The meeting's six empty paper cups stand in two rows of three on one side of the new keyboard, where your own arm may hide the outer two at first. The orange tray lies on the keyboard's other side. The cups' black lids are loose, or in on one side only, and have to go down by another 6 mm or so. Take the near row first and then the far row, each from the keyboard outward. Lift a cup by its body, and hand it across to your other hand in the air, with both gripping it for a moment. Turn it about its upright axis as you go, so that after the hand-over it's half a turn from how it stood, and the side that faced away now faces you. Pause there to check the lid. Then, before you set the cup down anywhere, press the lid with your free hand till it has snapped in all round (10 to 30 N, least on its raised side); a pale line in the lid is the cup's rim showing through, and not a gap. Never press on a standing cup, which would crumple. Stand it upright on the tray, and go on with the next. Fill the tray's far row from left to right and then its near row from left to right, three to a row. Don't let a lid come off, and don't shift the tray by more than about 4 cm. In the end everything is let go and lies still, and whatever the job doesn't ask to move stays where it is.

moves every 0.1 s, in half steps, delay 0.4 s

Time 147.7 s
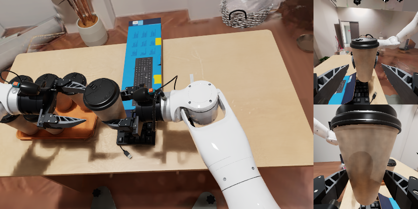C558 R448626325401514509509500600069e533616243 L442616325599514492492500400082e348604257

L514500501
L528502500
L550504494
L562506493
L561506491
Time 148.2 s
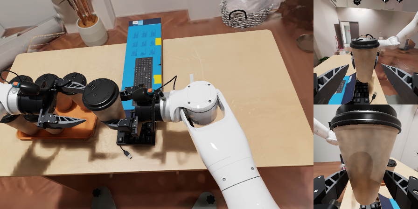C558 R448626324401514509509500600069e533616243 L442616325599514492492500400082e349604257

L554506493
L538504495
L524502496
L512500497500500500485
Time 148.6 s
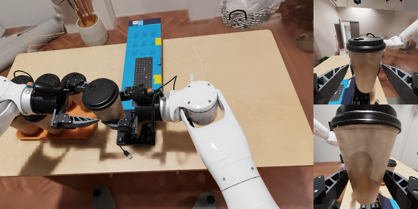C558 R448626324401514509509500600069e533616243 L452617324599514492492500400082e352606259

L506500497500500500485
L502502498500500500492
L502502500500500500492
L502502500500500500492
